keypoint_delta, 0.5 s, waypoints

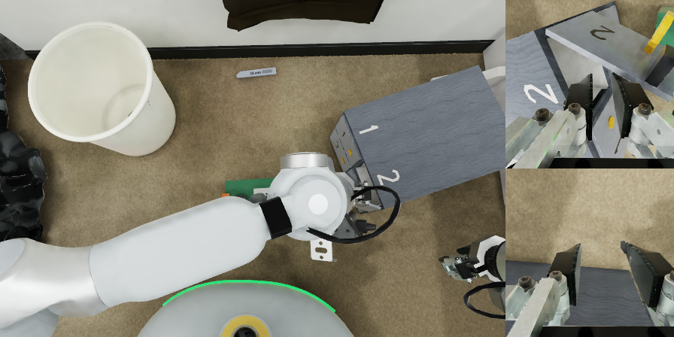R 328 671 -44, 0 100 0, -92 0 -39, 40. L 159 675 83, 43 89 16, -90 42 5, 19. Camera 860, -7 98 19, 100 7 0

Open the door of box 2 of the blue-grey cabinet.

R500500500496500498504500501 L502502426495502500503498500
